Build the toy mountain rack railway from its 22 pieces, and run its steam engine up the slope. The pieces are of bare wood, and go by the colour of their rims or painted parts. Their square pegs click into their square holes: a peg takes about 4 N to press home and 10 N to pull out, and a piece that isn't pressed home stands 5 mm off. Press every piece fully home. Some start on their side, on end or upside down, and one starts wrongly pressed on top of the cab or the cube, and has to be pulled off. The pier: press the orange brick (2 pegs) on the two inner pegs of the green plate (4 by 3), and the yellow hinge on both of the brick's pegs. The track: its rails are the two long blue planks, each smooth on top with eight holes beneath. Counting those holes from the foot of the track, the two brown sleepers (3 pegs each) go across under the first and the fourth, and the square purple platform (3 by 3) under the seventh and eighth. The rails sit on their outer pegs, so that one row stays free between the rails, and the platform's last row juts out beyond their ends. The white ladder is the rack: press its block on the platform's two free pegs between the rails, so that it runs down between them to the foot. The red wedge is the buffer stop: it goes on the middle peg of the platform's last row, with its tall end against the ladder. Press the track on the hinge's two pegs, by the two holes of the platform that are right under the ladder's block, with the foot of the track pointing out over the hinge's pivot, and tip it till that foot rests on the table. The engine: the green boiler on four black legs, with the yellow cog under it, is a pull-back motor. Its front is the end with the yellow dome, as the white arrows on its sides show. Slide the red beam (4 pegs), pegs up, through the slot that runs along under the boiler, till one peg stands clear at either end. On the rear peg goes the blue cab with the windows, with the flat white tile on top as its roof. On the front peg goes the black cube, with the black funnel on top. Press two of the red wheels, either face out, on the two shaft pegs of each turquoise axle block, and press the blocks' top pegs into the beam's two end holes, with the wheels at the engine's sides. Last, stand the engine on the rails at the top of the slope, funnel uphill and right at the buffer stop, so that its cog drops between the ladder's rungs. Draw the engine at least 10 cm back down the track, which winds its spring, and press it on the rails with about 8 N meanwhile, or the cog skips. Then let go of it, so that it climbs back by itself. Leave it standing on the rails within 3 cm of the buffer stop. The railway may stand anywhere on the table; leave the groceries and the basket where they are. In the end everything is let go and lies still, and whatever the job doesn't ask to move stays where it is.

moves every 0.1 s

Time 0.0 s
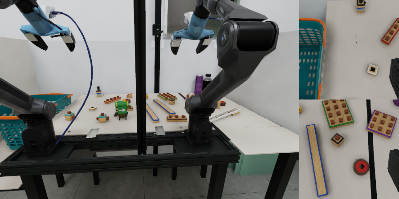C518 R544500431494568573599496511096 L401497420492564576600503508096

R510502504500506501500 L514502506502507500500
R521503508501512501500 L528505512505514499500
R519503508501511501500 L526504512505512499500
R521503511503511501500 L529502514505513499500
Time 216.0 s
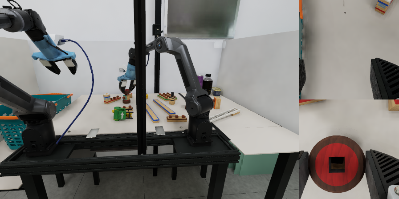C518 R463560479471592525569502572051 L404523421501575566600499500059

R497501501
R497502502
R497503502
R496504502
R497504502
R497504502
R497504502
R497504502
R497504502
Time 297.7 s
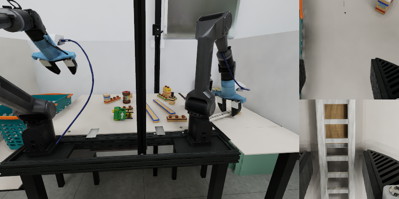C518 R605576428524596511542500409038 L404523421501575566600499500059

R500500500500500500460
R500500500500500500469
R501500500500500500469
R501500500500500500470
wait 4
R500492506500495500490
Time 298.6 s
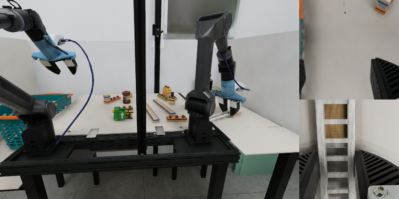C518 R605576428524596511542500409031 L404523421501575566600499500059

R500485513500491499490
R499484523499485500490
R497485532499480500490
R495489539499478501490
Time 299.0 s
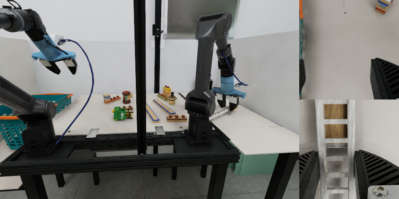C518 R606572435523596515557499418031 L404523421501575566600499500059

R494493541499477501490
R493495543499477501490
R493495544499478501490
R494496532499484501490
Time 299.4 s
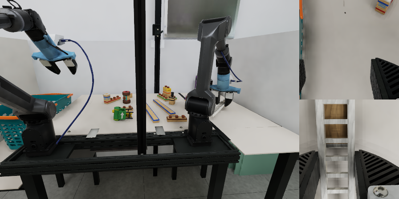C518 R605571449518596519576499435031 L404523421501575566600499500059

R494496532499484501490
R493497536500483501490
R494497530500486501490
R492497534501484501490
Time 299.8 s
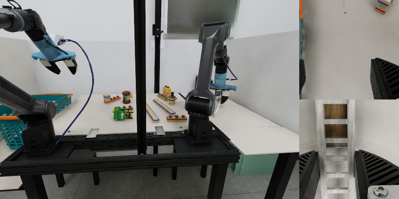C518 R604571460514596522586499449031 L404523421501575566600499500059

R492498536500483501490
R492498530500485501490
R492498528500486501490
R492499525500486501490
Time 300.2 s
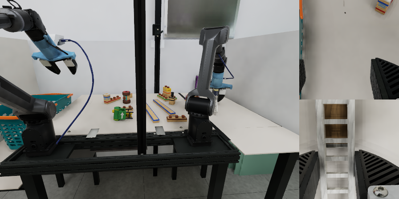C518 R603572469510597524593499464031 L404523421501575566600499500059

R493499524500486501490
R494498518501489501490
R494501514501492501490
R495503511500493501490
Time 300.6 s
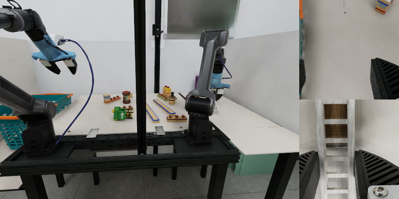C518 R602573475507596525597500475031 L404523421501575566600499500059

R495503510500494501490
R496503510500494501490
R496502509501495501490
R496501508501496501490
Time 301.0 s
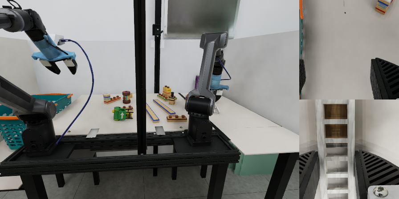C518 R601576477505597525598500480031 L404523421501575566600499500059

R496501506
R498501506
R498500505
R498499505
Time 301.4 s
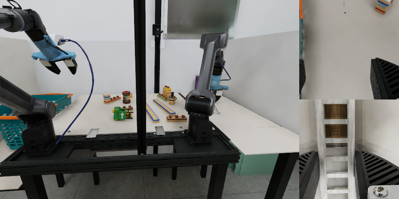C518 R601576477505597525598500482031 L404523421501575566600499500059

R498499505
R498499505
R498499505
R498499505
R498499504
R499499503
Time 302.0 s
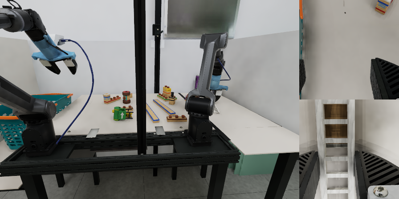C518 R601576478504597526598501482031 L404523421501575566600499500059

hold
hold
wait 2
R500500500500500500529
R500500500500500500529
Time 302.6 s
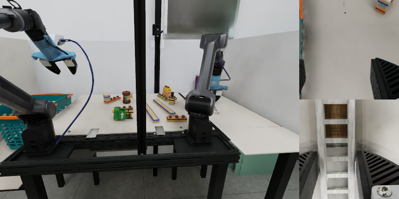C518 R600577478504596526598501482044 L404523421501575566600499500059

R500500500500500500524
R501499500500500500506
hold
hold
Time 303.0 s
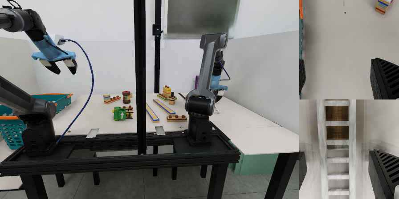C518 R600576479504596526598501482058 L404523421501575566600499500059

hold
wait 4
R500489499
R500479499
R497474497504502501500
